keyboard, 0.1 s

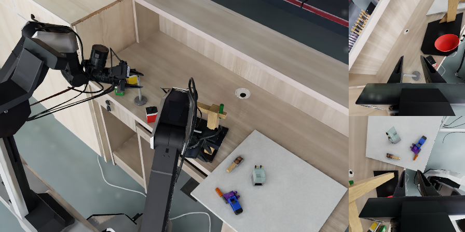R 100 893 619, 53 84 -10, -44 17 -88, 27. L -125 881 941, 91 38 18, -6 54 -84, 39. Camera 1073, 0 75 66, 100 0 0

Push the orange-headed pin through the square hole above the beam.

R> d1 f7 s5 e2 j2 L> a7 f2 w7 k3 q3 j1
